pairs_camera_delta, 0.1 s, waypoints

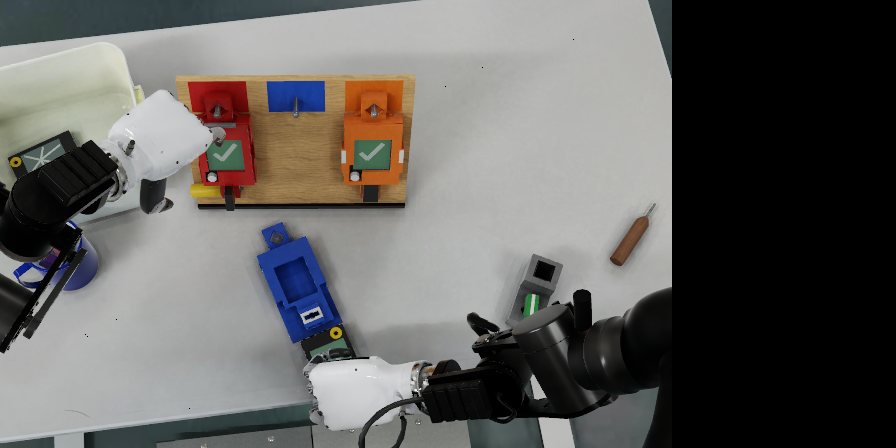R 14 209 1094, 0 34 94, -92 37 -13, 57, tips -67 110 178, -73 185 191, -67 123 143, -86 121 132, -107 126 124. L -165 -57 1005, 19 38 90, 62 -77 19, 81, tips 28 93 189, 29 203 195, 40 128 150, 61 130 141, 81 136 135. Camera 1117, 0 -35 -94

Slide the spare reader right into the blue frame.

R: position x=-3 y=-1 z=-2 rotation rx=+0.2 ry=-0.3 rz=+0.3 grip=-18 thumb thumb_x=+0 thumb_y=+0 thumb_z=+0 index index_x=+0 index_y=+0 index_z=+0 | L: position x=+50 y=+43 z=+59 rotation rx=-1.3 ry=+3.4 rz=+15.6 grip=+7 thumb thumb_x=+0 thumb_y=+1 thumb_z=+0 index index_x=+0 index_y=-1 index_z=+0 ring ring_x=+0 ring_y=+0 ring_z=+0
